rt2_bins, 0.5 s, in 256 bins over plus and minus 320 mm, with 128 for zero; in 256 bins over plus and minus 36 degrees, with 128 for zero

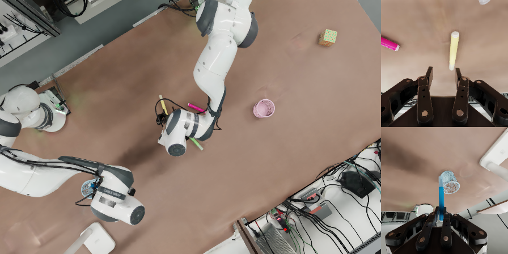R 428 -443 217, -51 -50 -70, 59 -80 15, 15. L 298 10 79, -55 14 -82, -26 -97 0, 40. Camera 476 29 1382, -4 2 -100, 53 85 0

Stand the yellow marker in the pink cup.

0 124 105 128 109 167 144 254 126 124 118 128 128 128 135
